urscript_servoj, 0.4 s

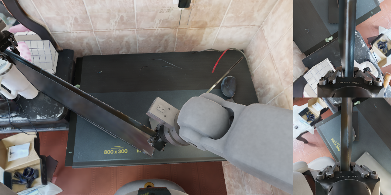R joints -70 -76 69 135 152 -33 -11, 248 -6 349, 16 30 -94, 85 -53 -3, 25. L joints 110 54 -43 -60 -41 -36 76, 555 473 352, 1 5 -100, -85 53 2, 26. Camera 92 16 992, 41 -2 -91, -5 -100 0
servoj([-1.2145, -1.3195, 1.2015, 2.3638, 2.6500, -0.5749, -0.1899]) # right
rq_move(191) # right
servoj([1.9199, 0.9429, -0.7524, -1.0411, -0.7238, -0.6219, 1.3281]) # left
rq_move(189) # left

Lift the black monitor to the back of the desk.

servoj([-1.2145, -1.3120, 1.1945, 2.3504, 2.6240, -0.5817, -0.2011]) # right
rq_move(255) # right
servoj([1.9187, 0.9437, -0.7472, -1.0406, -0.7188, -0.6182, 1.3271]) # left
rq_move(255) # left
